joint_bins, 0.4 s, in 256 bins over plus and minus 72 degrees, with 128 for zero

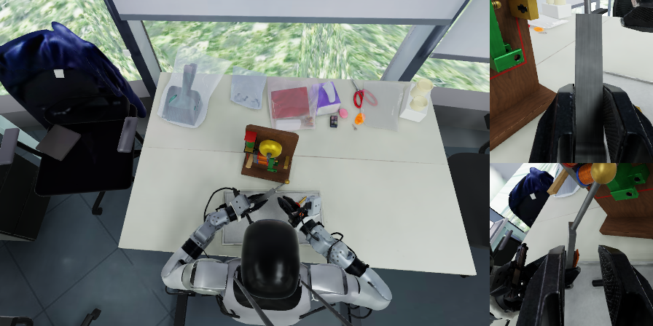R joints 0 -55 18 -53 87 7 -18, 241 -52 164, 76 62 -19, 38 -66 -64, 23. L joints -9 43 -22 -26 -32 7 -23, 254 7 124, 49 -87 -7, -87 -49 -4, 17. Camera -33 51 1038, 41 2 -91, 4 -100 -1

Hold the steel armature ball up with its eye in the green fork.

127 128 129 128 129 128 128 66 128 128 128 128 128 128 128 7
